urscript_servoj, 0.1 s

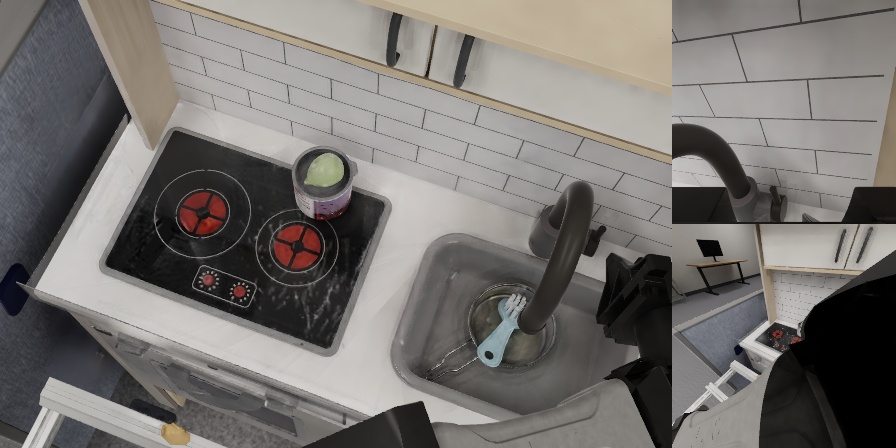R joints -52 140 111 -9 -65 -25, 466 -357 93, 92 30 -26, 26 -95 -18, 27. Camera 109 -189 842, 37 14 -92, 35 -94 0
servoj([-0.9050, 2.4488, 1.9381, -0.1611, -1.1362, -0.4421])
rq_move(163)

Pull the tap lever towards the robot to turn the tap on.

servoj([-0.8988, 2.4759, 1.9348, -0.1826, -1.1482, -0.4498])
